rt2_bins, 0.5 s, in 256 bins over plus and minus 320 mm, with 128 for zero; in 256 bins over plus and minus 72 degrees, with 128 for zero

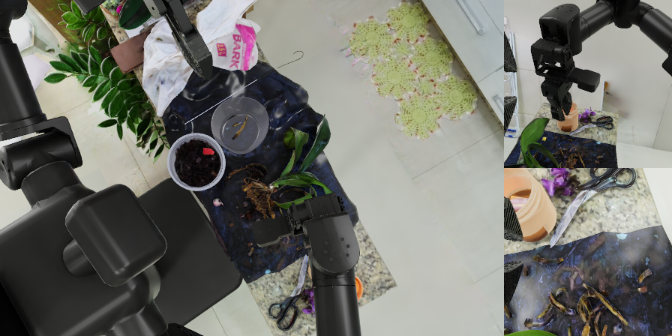R 377 -218 125, -9 -23 -97, 33 91 -24, 21. L 361 144 459, -4 -86 -50, -8 51 -86, 24. Camera 271 -133 1198, 8 13 -99, 83 -55 0

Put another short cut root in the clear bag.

0 129 127 107 128 128 128 199 128 128 128 128 128 128 189
